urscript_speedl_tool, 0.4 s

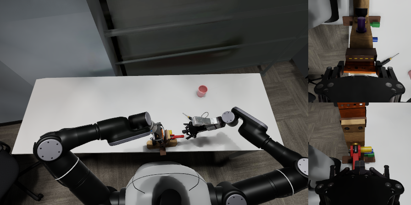R 147 947 266, -82 57 -8, -7 4 100, 0. L 17 902 240, 34 94 2, -10 2 99, 55. Camera 1159, -2 90 43, 100 2 0

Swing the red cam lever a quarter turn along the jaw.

speedl(in_tool([-0.027, -0.017, 0.026, 0.01, 0.08, -0.09]), a=5) # right
rq_move(255) # right
speedl(in_tool([0.000, 0.000, 0.000, 0.00, 0.00, 0.00]), a=5) # left
rq_move(197) # left
